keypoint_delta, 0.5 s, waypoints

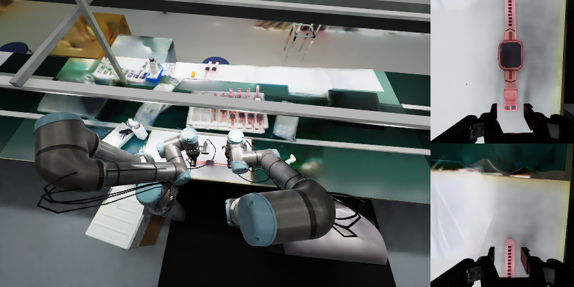R 109 1022 414, -1 100 0, -5 0 -100, 45. L -101 1024 423, 0 100 0, -6 0 -100, 46. Camera 1058, 2 88 47, 100 -2 0

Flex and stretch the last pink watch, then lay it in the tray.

R500502496501500506500500497 L500500500500500505500500496
